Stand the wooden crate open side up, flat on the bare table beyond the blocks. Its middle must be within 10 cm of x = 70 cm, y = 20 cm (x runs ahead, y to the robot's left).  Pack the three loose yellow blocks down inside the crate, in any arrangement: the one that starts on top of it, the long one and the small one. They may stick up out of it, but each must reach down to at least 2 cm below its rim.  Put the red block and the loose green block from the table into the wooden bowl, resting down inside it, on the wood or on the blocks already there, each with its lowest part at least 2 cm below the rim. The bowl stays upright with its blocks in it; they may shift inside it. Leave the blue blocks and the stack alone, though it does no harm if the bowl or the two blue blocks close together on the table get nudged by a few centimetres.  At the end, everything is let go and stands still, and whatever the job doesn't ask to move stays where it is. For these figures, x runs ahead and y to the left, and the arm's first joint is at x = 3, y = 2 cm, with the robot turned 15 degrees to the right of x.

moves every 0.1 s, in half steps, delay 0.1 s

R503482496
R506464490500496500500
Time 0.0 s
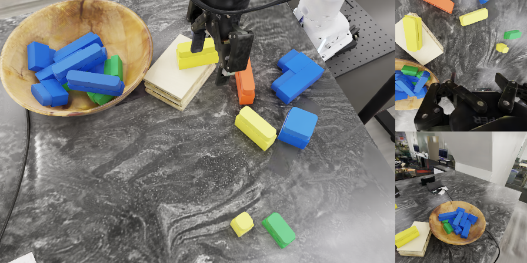C563 R505611333484595474545483412088e599535436

R522448469503486501469
R540438446504474500470
R553450431507460501473
R555466421508452503482
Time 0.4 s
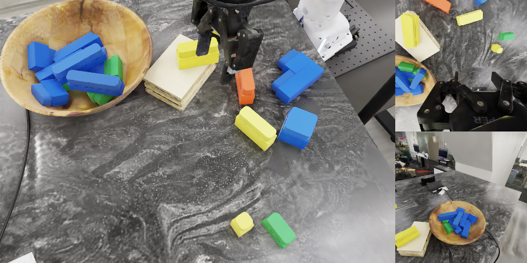C563 R508605329485595473550484415070e598535435

R549490420511448504492
R546504421513446503500
R542516423513444503500
R540522424513444503500
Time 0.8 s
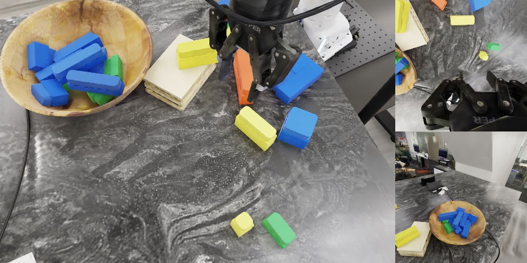C563 R517603318490596473570488429057e595534433

R538526428513442504500
R537530430513442504500
R536534433513442504500
R534536434513444504500
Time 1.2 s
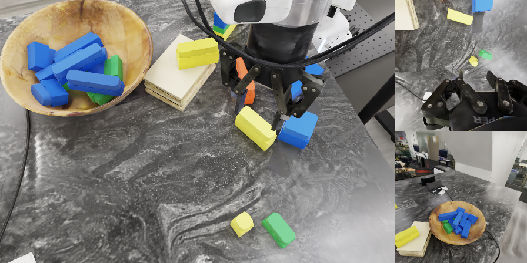C563 R524608308495597476587492451057e589533427

R531540437513444504500
R530542438513444504500
R527544442513444504500
R526546445513442504500
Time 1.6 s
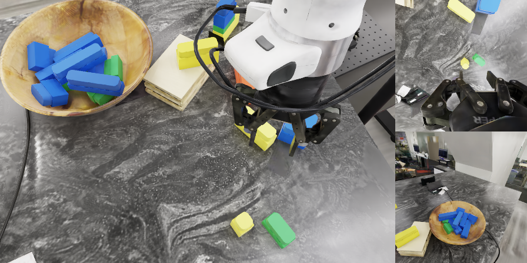C563 R530615299498598480597497475057e583534420

R524548445513442504500
R525548447513444504500
R521550449513444504500
R522552451513444504500
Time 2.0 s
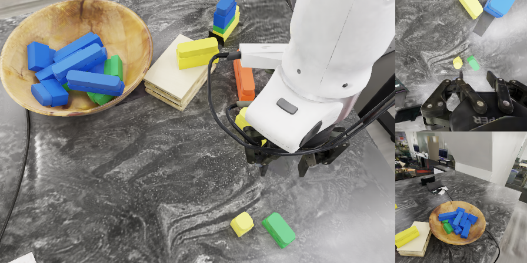C563 R535625292501599487600500505057e576536411

R520552454513444504500
R518554455513444504500
R516556456513444504500
R515556459513444504500
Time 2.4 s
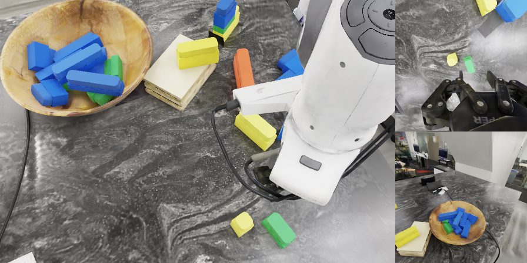C563 R538633287501600492596501529057e572538404

R509540469510458502500
R504536473507470501500
R501530479505478502500
R498528483505482502500
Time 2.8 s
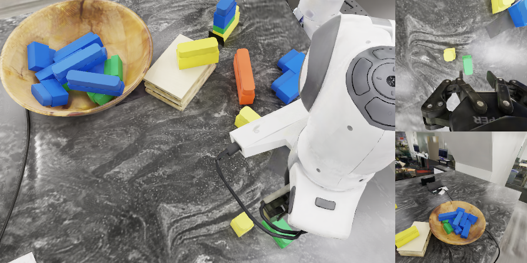C563 R541642283501600497588500548057e568542397

R501526484504486503500
R501522484503488501500
R501518484501488502500
R498514483501490502500
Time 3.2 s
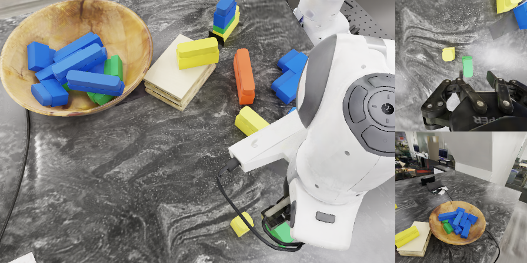C563 R541646282501600500586499551057e566543395

R498514483499490503500
R497514481499490503500
R497512481499490503500
R497506481498492501500
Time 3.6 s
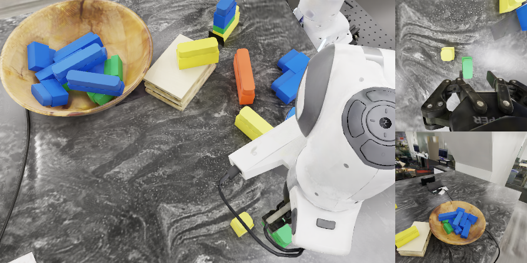C563 R542648282501600501584499554057e566544393

R496502482496494502500
R495498485
R495496485
R495496485
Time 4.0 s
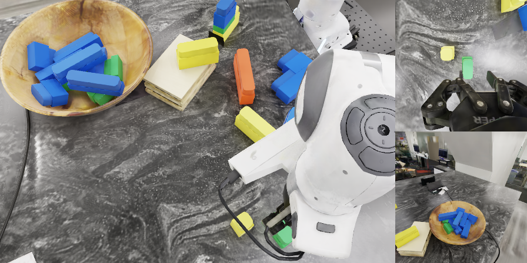C563 R542649282501600502584498555057e565545392

R495496485
R496496488
R498498492
R500500496
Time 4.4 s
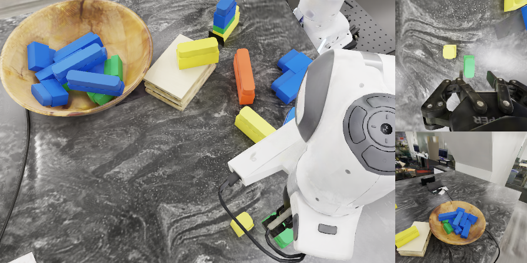C563 R542649280500600500583500556057e565545392

hold
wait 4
R496528491499498498500
R491556482496494497500
R491560482496494497500
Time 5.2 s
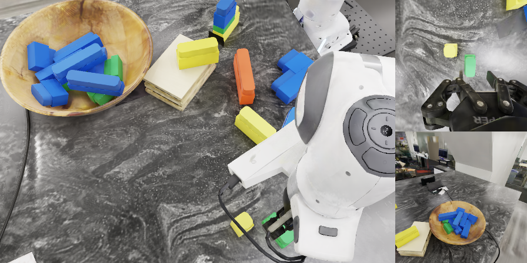C563 R541651279500600499582501557057e564546391

R492568488502494499500
R492568497505494502500
R493556499
R495544498
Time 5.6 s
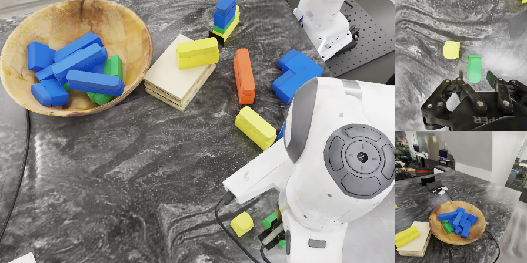C563 R541660278500600500580500560057e561549387

R496530497
R495520498
R495510503
R496504506
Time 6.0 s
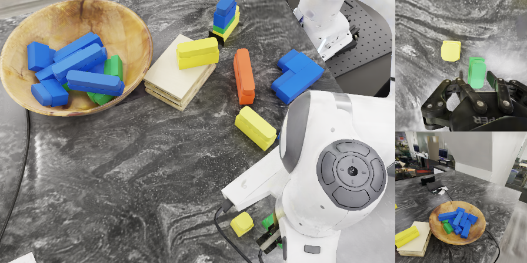C563 R541665277501600501579499561057e560551385

R497502508498502501460
R497500508498502501460
R497502508501502502460
R498502510501502502460
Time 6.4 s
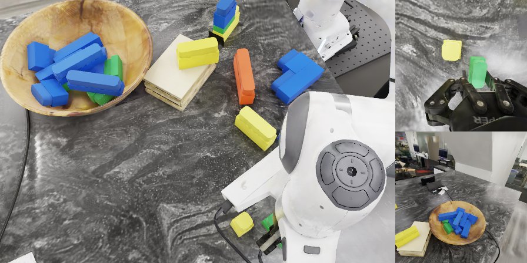C563 R541665277501600500579500561039e560551385

R497502513501502502465
R497504513501504502474
R497504513501504502475
R497504513501504502475
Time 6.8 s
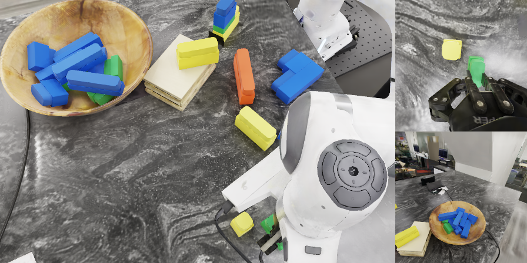C563 R541665277500600500579500561025e560551385

R497504513
R497504513
R499504512
R501504511
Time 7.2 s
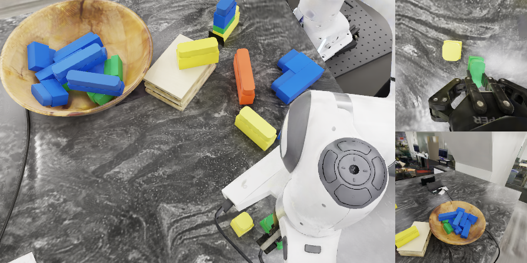C563 R541665277500600499579501561025e560551385

R500484509
R502466508
R488436521504498498490
R479406533505494497490
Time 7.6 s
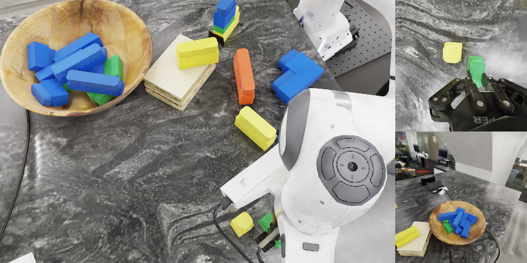C563 R540664278499600499580501560025e561550386

R457386557511482495490
R438378573513472491490
R423384583517460489490
R416394587518454487490
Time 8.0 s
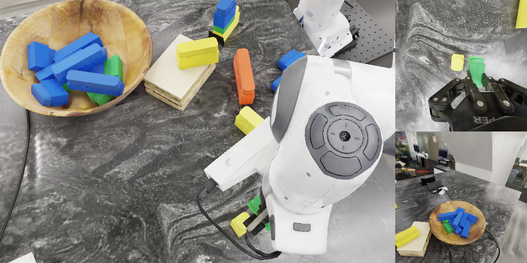C563 R532652286499600504575498566025e562546392

R424412576515456486490
R435426562513460485490
R444436553511464486490
R468452534507472487490
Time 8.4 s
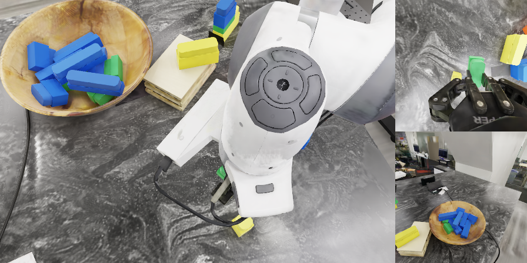C563 R516640299500599512559490580025e561543398

R465454533505474488490
R460452536504472489490
R446446545505470488490
R457452535504476489490
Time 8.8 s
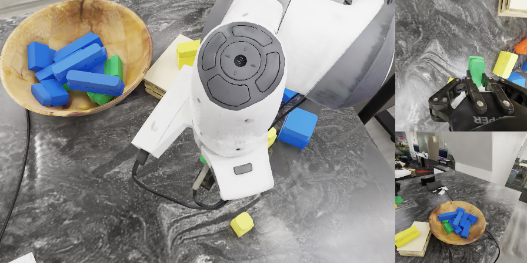C563 R509636305502599515549486586025e560543399

R453452535502476490490
R449454537502476490490
R441454543502472490490
R454458534500478491490
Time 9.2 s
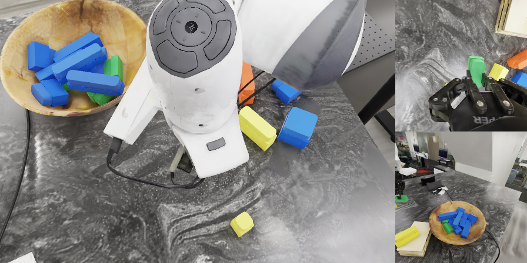C563 R501633310502599516541485590025e559543401

R448460535500478491490
R445460537498476492490
R436458541498474492490
R451464531499480494490
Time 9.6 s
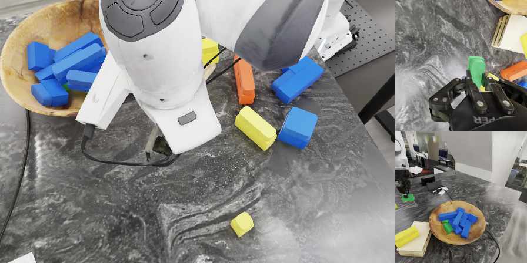C563 R492630316503599515532485593025e557543402

R447466533497480495490
R443468533497478495490
R431466537496474496490
R445470528497480495490
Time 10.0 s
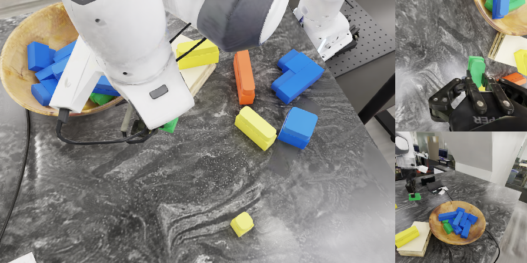C563 R482628321502599514524486596025e555543404

R439474526496480496490
R434478524494478496490
R421482526491476496490
R436486516491482496490
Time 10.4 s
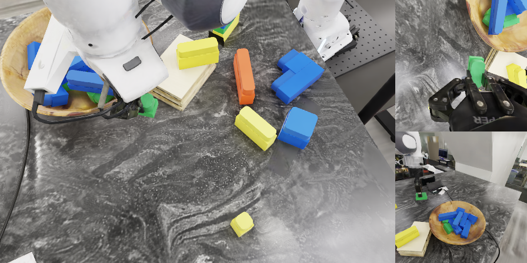C563 R473625328502599512516488598025e554543406

R429492511489482496490
R425496506486482498490
R414498507484480499490
R431496501486484498490
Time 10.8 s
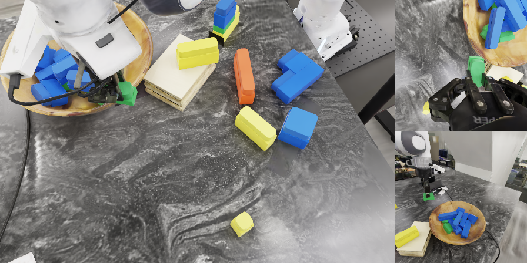C563 R461625334500600508508492599025e550544407

R428502500486486498490
R424506495485488496490
R420510495485488496490
R432508494487490496490
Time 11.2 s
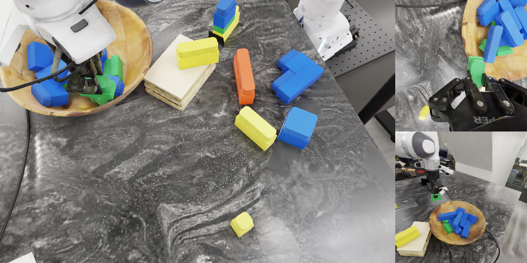C563 R452626337498600505504495600025e547546408

R439514490489492496490
R451516482491492496490
R456516479493494495490
R462514481494494496490
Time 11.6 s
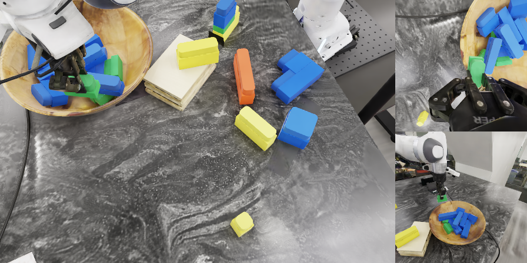C563 R444630339499600503502497600025e541549407

R464512482494494496490
R468508485494494496490
R470506486495494498490
R473504487495496498490
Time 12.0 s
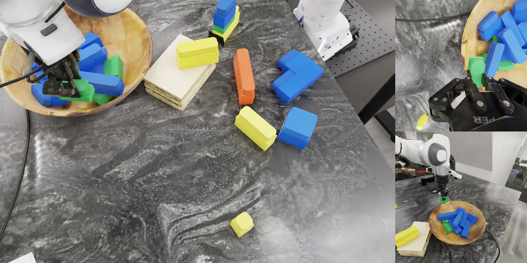C563 R441633339499600503502497600025e538551406

R474504488495496498490
R474502488495496498490
R479500488495494498490
R480496487495494498490
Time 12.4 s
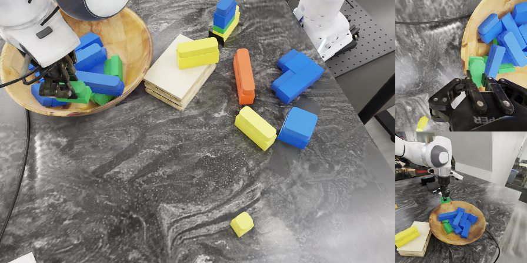C563 R438634339499600502502498600025e537553406

R485494487495494498490
R487494487495496498490
R488494486495496498490
R488494486495496498490
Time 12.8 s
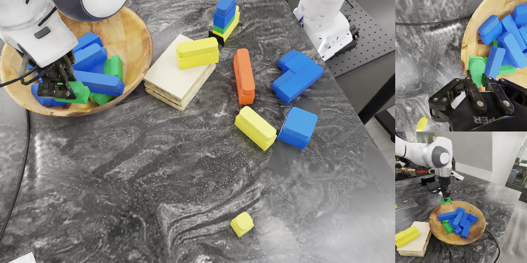C563 R438634339499600502502498600025e536553406

R491494487496496497490
R496496488
R503498492
R507498496
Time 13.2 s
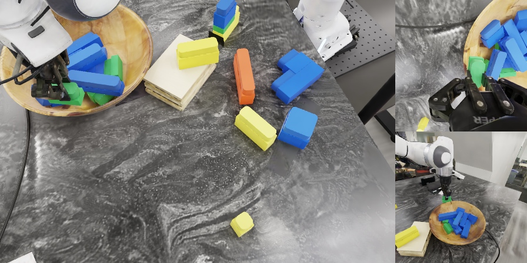C563 R435634337499600500500500600025e535554405

R510498502
R508498503
R506498504
R505500502
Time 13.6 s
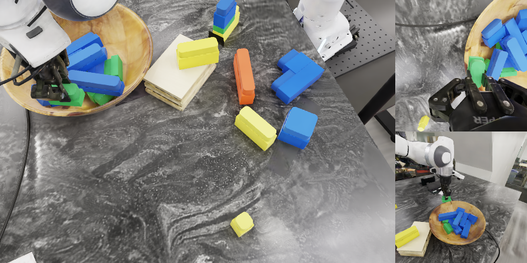C563 R436634337500600500500500600025e534555405

R504500503
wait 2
R482510518496502504490
R462522535490506507490
R453550537494502505490
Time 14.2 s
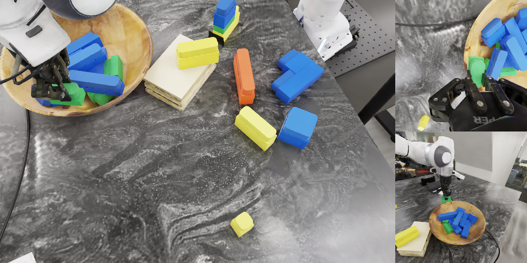C563 R435634338500600500500500600025e534555406

R453576532501498502490
R468570516
R478570500
R479564495503498505490
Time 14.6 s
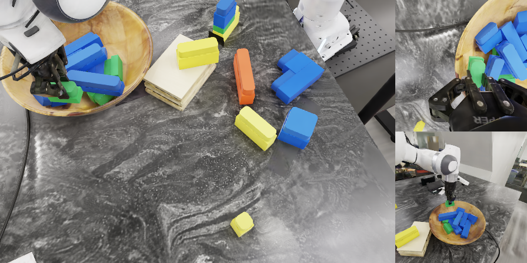C563 R431642343503600499501501600025e530557407

R482552496504498507490
R483546497504498507490
R484534499504498509490
R487528500504498509490
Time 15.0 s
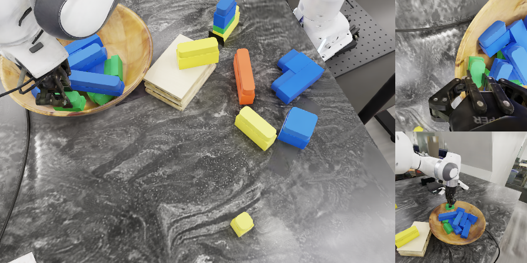C563 R431649343504600499501501600025e528560406

R491522500503498510490
R496520502502498508490e502494508
R498520501502500508520e502494508
R497518499502500508520
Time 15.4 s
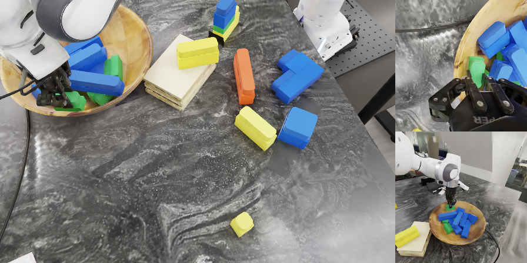C563 R430651343503600499500501600025e528560406

R497516499502500508520
R495512498502502508513
R495510498502502508500
R496508496502502508500
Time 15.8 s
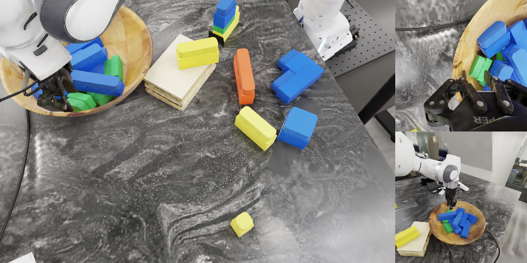C563 R430652344503600500499500600045e528560407

R497508495501502506500
R499508494
R502506495
R502506495
